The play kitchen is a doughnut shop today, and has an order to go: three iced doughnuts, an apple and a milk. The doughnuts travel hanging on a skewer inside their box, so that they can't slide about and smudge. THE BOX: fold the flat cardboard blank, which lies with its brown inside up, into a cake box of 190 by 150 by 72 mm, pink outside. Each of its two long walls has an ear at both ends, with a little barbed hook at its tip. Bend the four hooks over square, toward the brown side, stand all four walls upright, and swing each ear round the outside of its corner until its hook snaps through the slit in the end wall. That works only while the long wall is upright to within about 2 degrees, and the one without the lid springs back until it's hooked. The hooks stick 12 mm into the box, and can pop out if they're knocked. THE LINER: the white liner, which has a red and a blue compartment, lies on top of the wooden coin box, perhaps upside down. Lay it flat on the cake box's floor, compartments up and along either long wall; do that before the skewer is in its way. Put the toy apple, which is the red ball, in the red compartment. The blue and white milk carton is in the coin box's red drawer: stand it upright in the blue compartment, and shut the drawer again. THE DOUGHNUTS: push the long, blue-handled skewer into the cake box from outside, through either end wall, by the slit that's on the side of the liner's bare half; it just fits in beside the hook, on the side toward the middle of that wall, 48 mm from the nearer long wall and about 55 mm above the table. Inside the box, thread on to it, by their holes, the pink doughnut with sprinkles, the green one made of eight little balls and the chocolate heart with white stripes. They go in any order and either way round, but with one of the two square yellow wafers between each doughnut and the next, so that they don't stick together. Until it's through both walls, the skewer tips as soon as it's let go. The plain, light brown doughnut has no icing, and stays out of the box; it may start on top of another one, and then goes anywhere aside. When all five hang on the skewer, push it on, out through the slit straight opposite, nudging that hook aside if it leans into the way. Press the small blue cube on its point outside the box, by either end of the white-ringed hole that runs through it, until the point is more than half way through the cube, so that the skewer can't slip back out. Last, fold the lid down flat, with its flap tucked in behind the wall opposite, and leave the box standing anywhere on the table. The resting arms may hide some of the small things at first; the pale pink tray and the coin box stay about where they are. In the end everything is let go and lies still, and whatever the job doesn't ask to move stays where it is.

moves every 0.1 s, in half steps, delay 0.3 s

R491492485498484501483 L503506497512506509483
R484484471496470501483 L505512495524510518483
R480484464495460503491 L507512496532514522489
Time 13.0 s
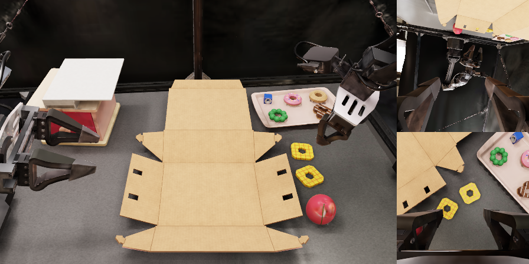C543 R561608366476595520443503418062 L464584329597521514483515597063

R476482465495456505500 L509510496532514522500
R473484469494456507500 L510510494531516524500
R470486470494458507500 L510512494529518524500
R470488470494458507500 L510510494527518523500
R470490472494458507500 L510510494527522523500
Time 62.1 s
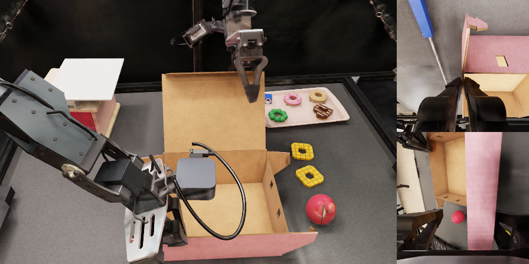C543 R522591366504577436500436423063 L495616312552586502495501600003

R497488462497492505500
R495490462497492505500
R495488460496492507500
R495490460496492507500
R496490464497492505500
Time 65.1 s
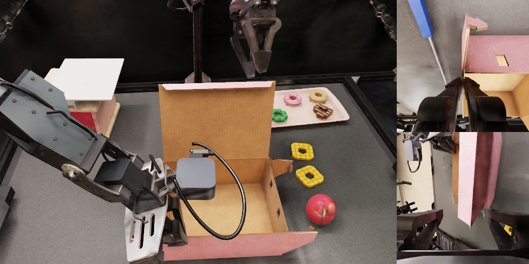C543 R523574362500577437508437423063 L495616313552586502495501600003

R537570517525520531500
R535572525525522531500
R533574527523522530500
R530574530523522530500
R529576532521520530500
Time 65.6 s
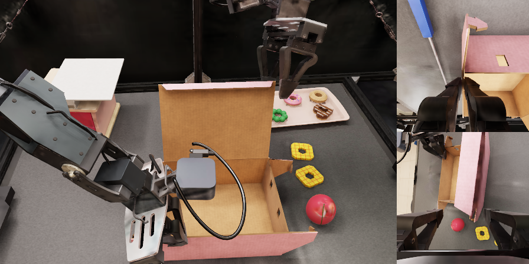C543 R531582359473583452517455412063 L495616313552586502495501600003

R526574535521522532500
R526576535520522530500
R523578539520524530500
R523578539520524530500
R521580540518524529500
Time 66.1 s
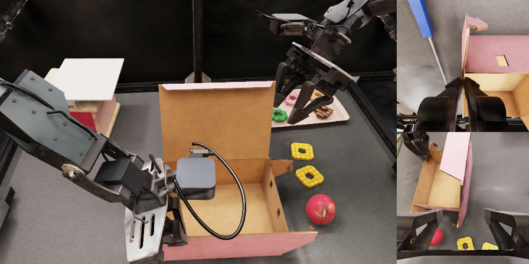C543 R536594362445578471518478404063 L495616313552586502495501600003

R517576539512524526500
R515564530502522515500
R506574526497520505500
R494588523494516501500
R499574496492512498500
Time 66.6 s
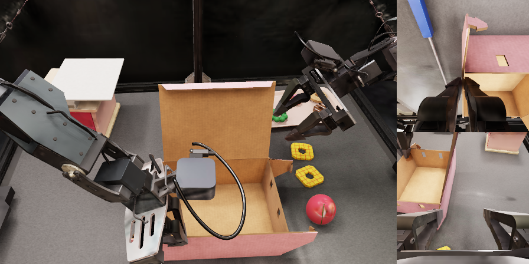C543 R538605367423563490514501401063 L495616313552586502495501600003

R508548467491508496500
R513532448491504494500
R515526446491502494500
R506524450493502494500
R498524456495502495500
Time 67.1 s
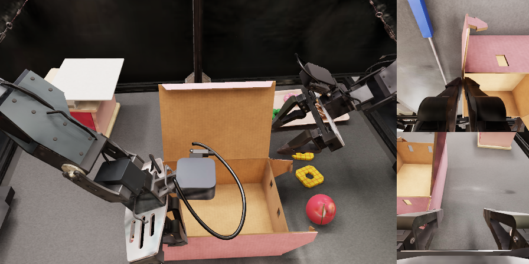C543 R537615366420559497506503400063 L495616313552586502495501600003

R500524465495500495500
R496524472495500495500
R493526480496500493500
R491526479496500493500
R491522485496500493500
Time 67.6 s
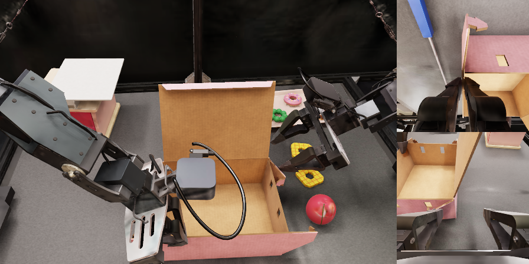C543 R536615357419559497505502400063 L495616313552586502495501600003

R487518493
R486516499
R484514498
R483514496
R481512493
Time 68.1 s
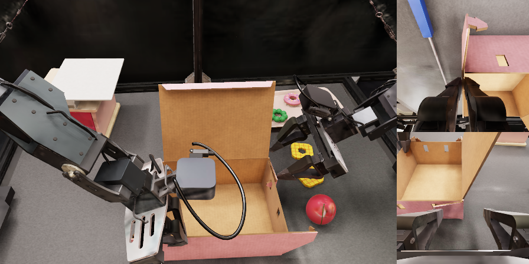C543 R534617354420560496505500400063 L495616313552586502495501600003

R486514497
R490512500
R492512500
R490510500
R492512498
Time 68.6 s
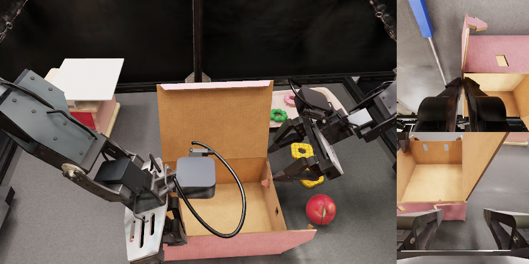C543 R533618353421561497505500400063 L495617313552586502494501600003

R492512498
R494506501
R494502501
R495500503
R497500503
R497498503
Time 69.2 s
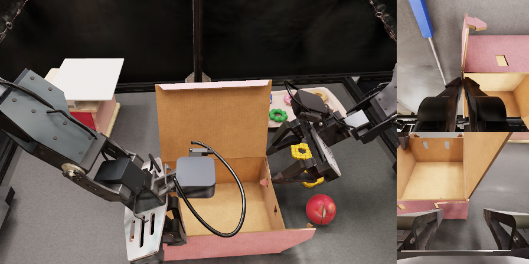C543 R532619353422562496506500400063 L495617313551586502494501600003

hold
R497498503
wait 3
R497498503
hold
R513488497497500503463
R529476493495498505463
R533468481487496503477
R535476474480496497495
R532484469480492491500
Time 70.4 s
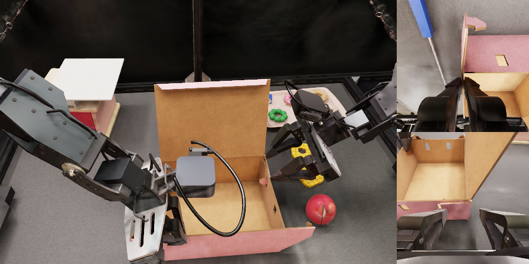C543 R532617352421561494507499400040 L495617313551586502494501600003

R531490466481490485500
R530496468486490482500
R524494469490488483500
R520492468496486483500
R519494464498486481500
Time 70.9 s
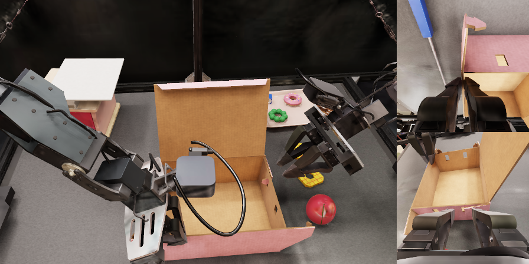C543 R536611344423560479511481402026 L495617313551586502494501600003

R516494461502484482500
R515496463505486481500
R515498465509486482500
R512498466513486482500
R511498466516488483500
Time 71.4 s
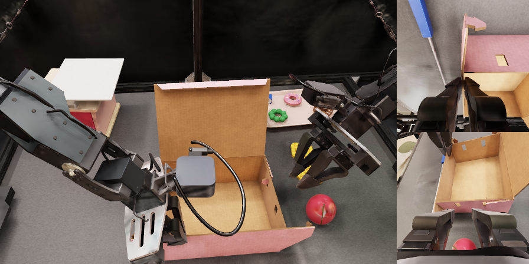C543 R539608334434568468517472406026 L495617313551586502494501600003

R509500465518490484500
R508500467521490489500
R506502468521490491500
R504502468522490493500
R501504469524492496500
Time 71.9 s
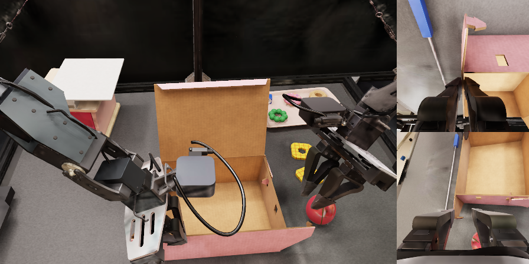C543 R542607324448579467521474406026 L495617313551586502494501600003

R502508467525492498500
R500510467524494502500
R498516467524494504500
R494522466523494508500
R488542472517492504500
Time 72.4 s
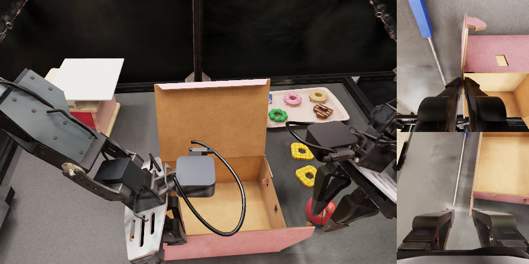C543 R544608315455586476524486404026 L495617313551586502494501600003

R483558477514492501500
R484544508508494502500
R488520532503496503500
R488508549
R491510562
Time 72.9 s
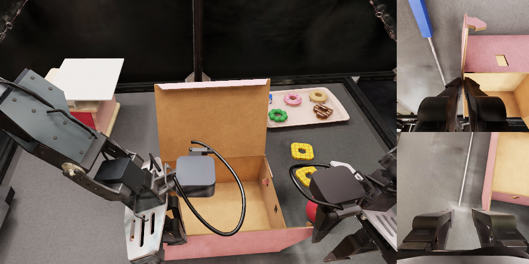C543 R544616308456589486527498404026 L495617313551586502494501600003

R486510558
R480510555
R474510547498506501500
R467508541498506501500
R461506532499506504500
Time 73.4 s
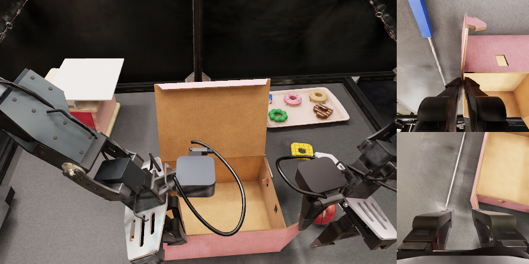C543 R541617316456589486531500405026 L495617313551586502494501600003

R459504525499506504500
R470500520499506504500
R479498518499506504500
R486498517501504504500
R486496517501504506500
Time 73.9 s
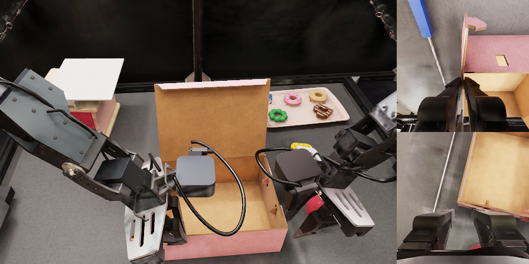C543 R536619320457589485530499405026 L495617313551586502494501600003

R496480516501504506500
R506464518502504507500
R506432516501504506500
R510416511
R478442497499514504500
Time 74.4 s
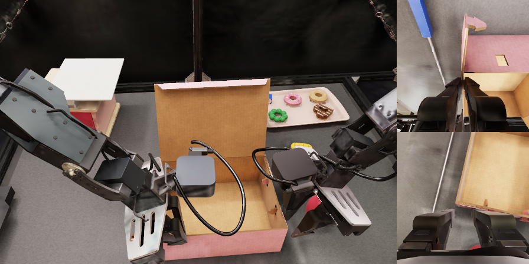C543 R536618321457589485529498404025 L495617313551586502494501600003

R452476484499526506500
R439502471501528506500
R442508467502522507500
R451506474502516507500
R470514487501506504500
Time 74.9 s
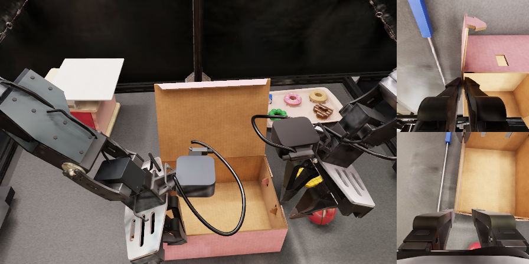C543 R532607321454588490517497401025 L495617313551586502494501600003

R487524493
R497528497
R500520500
R506522501
R508522502
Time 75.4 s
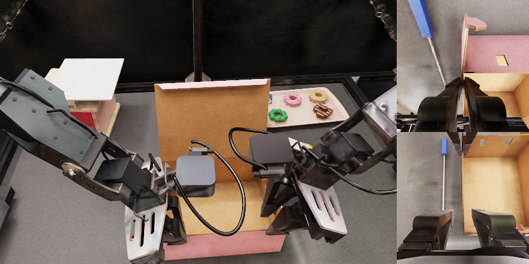C543 R524610316451587495507498400025 L495617313551586502494501600003

R510526502
R508522502
R510522502
R510522502
R509522504
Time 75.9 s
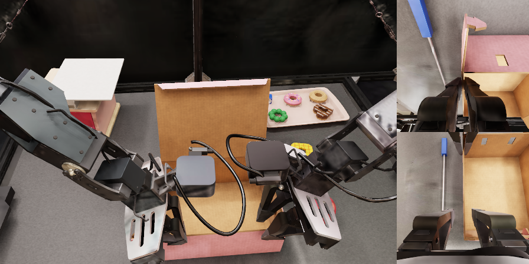C543 R523613316450586494507498400025 L495617313551586502494501600003

R509518504
R509514504
R511512505
R511510505
R511510505
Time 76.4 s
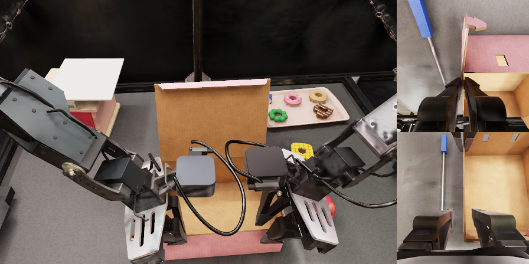C543 R523615316450586494508498400025 L495617313551586502494501600003

R511510505
R507506504
R503502503
hold
hold
hold
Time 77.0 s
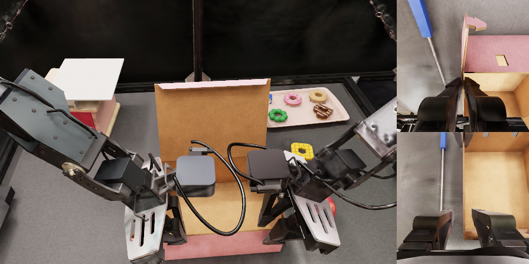C543 R524616316451587494508498400025 L495617313551586502494501600003

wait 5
R501498502500500500474 L501490496500504500514
R502500507500500500474 L501478496500504500514
R503500505500500500488 L503468495500504500511
R501500504 L509452490499504496500
L502436509501502480500
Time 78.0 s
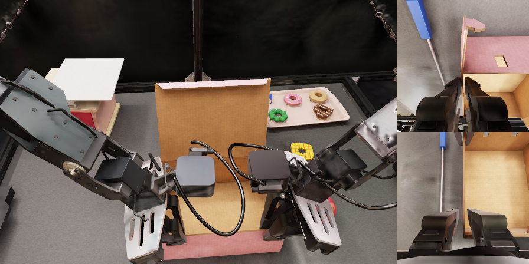C543 R525617316451587494508498400007 L494617314550587502494501600009

L493426529504500468500
L489436538504500466500
R503502497 L482450549506496467500
R503502497 L476458554506496467500
L477462552508498469500
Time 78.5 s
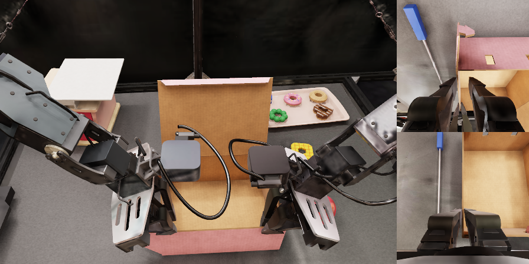C543 R524616318450587495507498400003 L490611318554584504494499600015

L478468556508496469500
L475476558507494471500
L473482559507496473500
L473488559506494477500
L475494562503492480500
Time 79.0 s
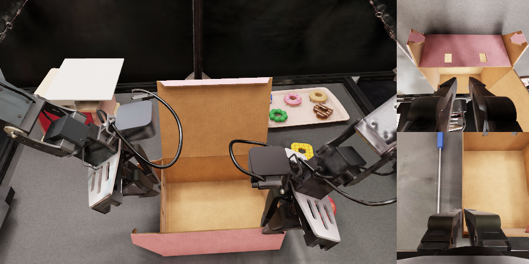C543 R525616318450587495507498400003 L483607333568572512487495599015

L477496560503492480500
L479506561500490484500
L483514560495490486500
L487520554494492490500
L502538542495496495500
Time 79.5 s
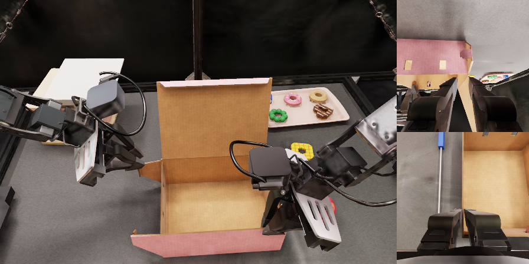C543 R525617317450587495508498400003 L475608349575562521478495597015

L517552531496498499500
L522534495
L522506468
L524492446499504494500
L520492435499504494500
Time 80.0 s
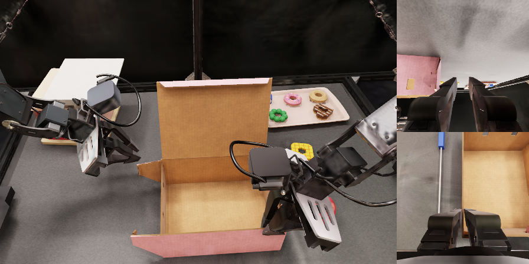C543 R525617317450587495508498400003 L471618360574563524471498596015

L525490440499502494500
L532488444499502494500
L540490454499502494500
L546492462499502494500
L552488474499502494500
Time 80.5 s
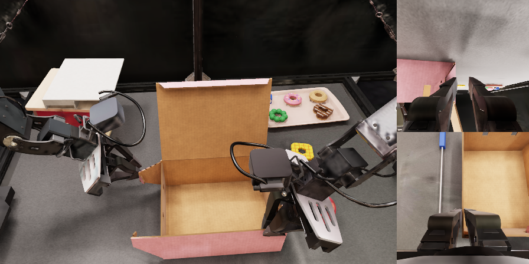C543 R525617317450587494508498400003 L473620351574563524471499596015

L552486480500504492500
L543484486502504492500
L531484489502504492500
L527482490502504492500
L525480490502504492500
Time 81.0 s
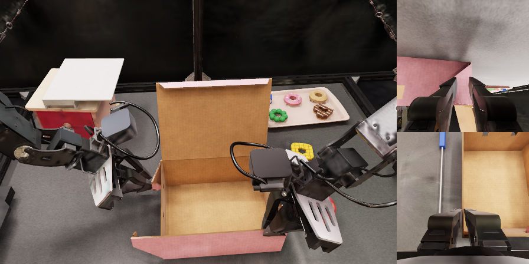C543 R525617317450587494508498400003 L478622345574563523470500595015

L509468480502506490500
L495454470502508490500
L490444450499514494500
L486446433494520501500
L490454434493522502500
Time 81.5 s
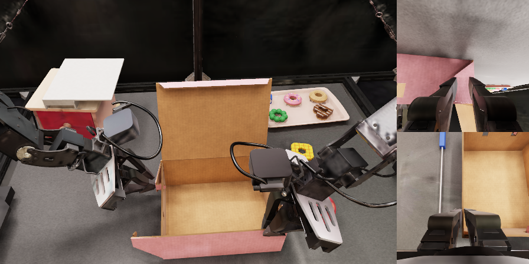C543 R525617317450587494508498400003 L479620344575562523471500596015

L491462430494524509500
L494466422495526513500
L501468428497524512500
L504472425499524512500
L505476421500526516500
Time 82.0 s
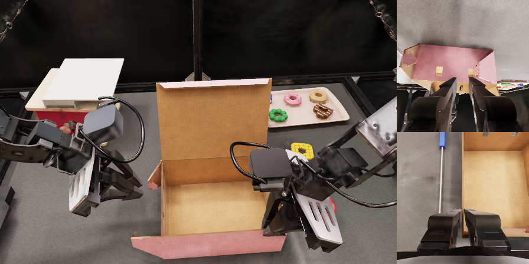C543 R525617317450587494508498400003 L476612332575566510483504599015

L507480440501520513500
L507486440502520515500
L506492435503520521500
L507506428506524526500
L511518431507522529500
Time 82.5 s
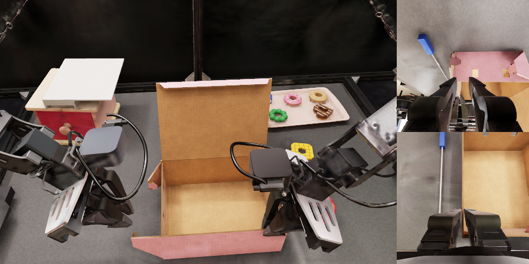C543 R525617317450587494508498400003 L474609317565576498499503600015

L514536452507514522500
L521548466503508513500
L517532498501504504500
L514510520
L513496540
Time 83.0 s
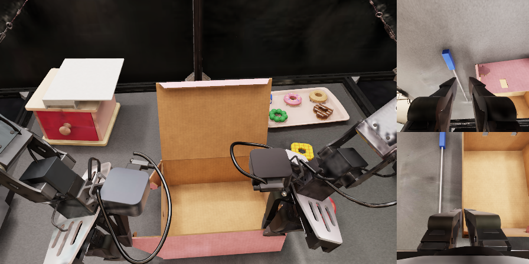C543 R525617317450587494508498400003 L474615306548588494512500599015

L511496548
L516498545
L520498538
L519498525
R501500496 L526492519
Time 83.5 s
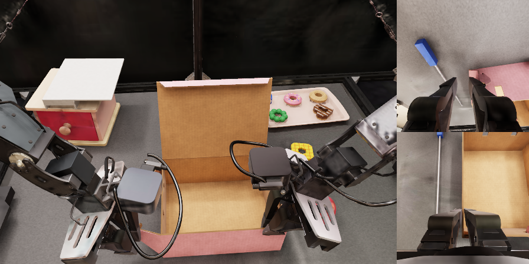C543 R525617317450587495507498400003 L476618312546588494515500599015

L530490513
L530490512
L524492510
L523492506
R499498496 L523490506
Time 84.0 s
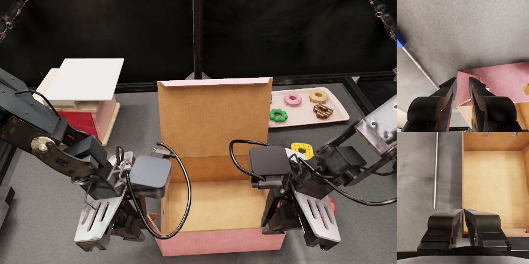C543 R525617318450587495507498400003 L478620317546589493514500599015

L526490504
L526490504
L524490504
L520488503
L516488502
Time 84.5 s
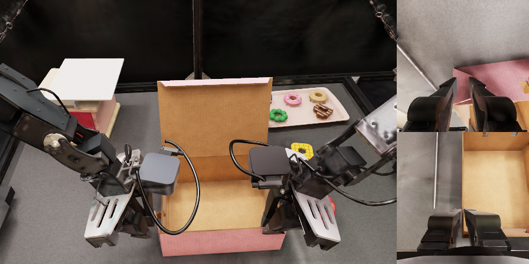C543 R525617318450587495507498400003 L481620319546589493513501599015

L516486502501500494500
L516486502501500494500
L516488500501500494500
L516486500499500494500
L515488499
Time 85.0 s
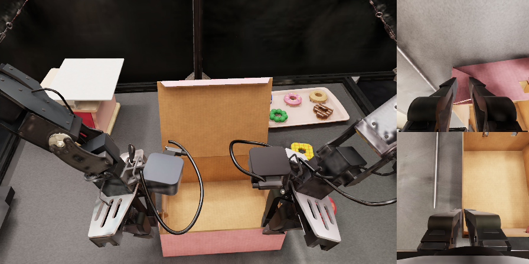C543 R525617318451587495507498400003 L482621319545589493514501599015

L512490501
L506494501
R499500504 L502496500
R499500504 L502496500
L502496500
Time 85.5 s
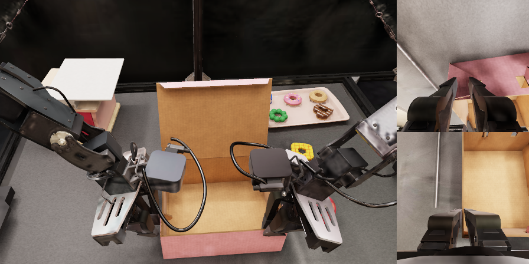C543 R525617317451587495508498400003 L483619319547588493513500599015

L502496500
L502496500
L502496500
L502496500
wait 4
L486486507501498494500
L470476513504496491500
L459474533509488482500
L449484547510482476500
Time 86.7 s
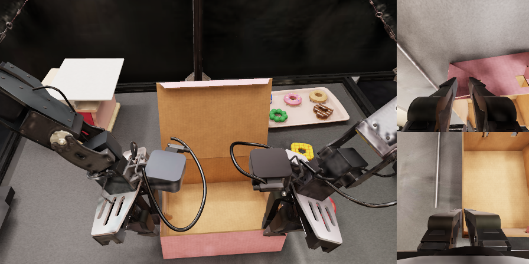C543 R525617317451587494508498400003 L483619319548588493514500599015

L446496561511478474500
L446504567509476473500
L447510572504476474500
L449516572499474477500
L459522548497482487500
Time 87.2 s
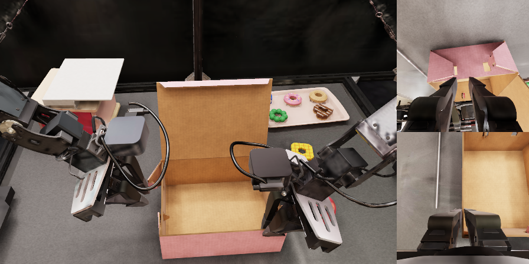C543 R525616317450587494508498400003 L479609330566575506500491600015

L462532546492482490500
L462538553488480489500
L465540543489484495500
L479562528490490506500
L492584517489496512500
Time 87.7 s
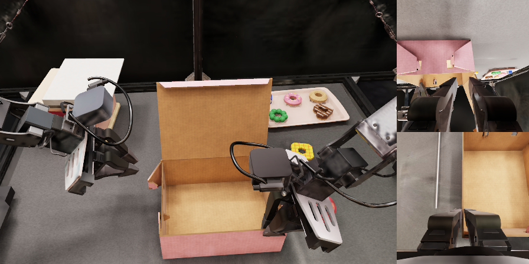C543 R525616317450587494508498400003 L473607345578559520480493598015

L507574496489496512500
L519550480492496508500
L528534462494500507500
L525532459494500507500
L514528468494500507500
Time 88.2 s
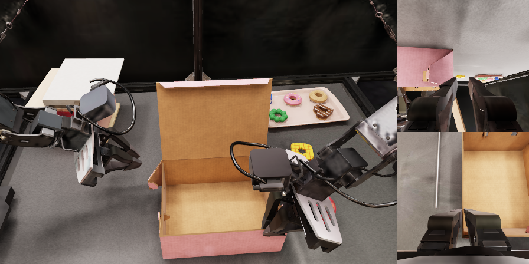C543 R525616317451587494508498400003 L473615352578558524472498596015

L510528476494500509500
L508530477496502509500
L508528475496502509500
L502528476496502509500
L506526477496504507500
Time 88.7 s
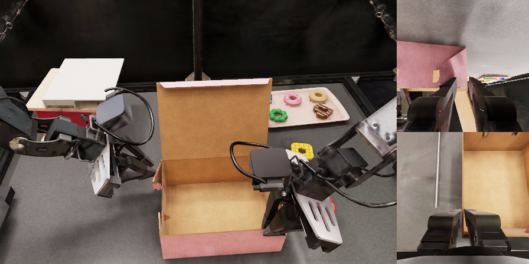C543 R525616317451587494508498400003 L480616348578557524471499596015

L510524478496506507500
L514522475499506506500
L512522476499506506500
L510518476499506506500
L504516474497508505500
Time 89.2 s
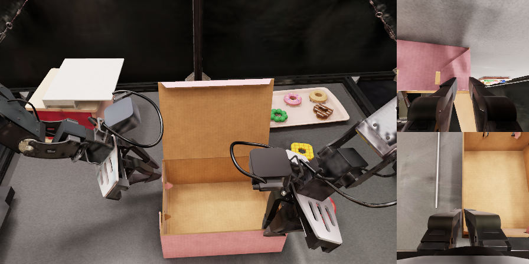C543 R525617317451587494507497400003 L482617348577558525470500595015

L505516472497508503500
L504514474499508504500
L504514476499506504500
L502516474497506503500
L504514474497506503500
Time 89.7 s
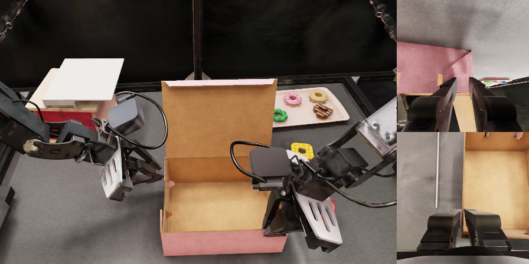C543 R525617317451587494507497400003 L483618348577559525469499595015

L504514476499508504500
L504514474499508504500
L504514476499508504500
L502514474497508503500
L502514474499508504500
L504514476499506504500
L502516476497506503500
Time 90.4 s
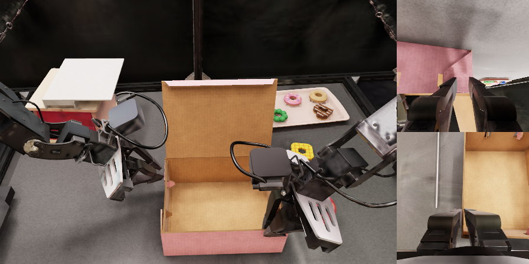C543 R525617317451587494507497400003 L483618348577559525469499595015

L502514476497506503500
L502514476499508504500
L491502485500504502500
L476490498500500500500
L470478503511510505500
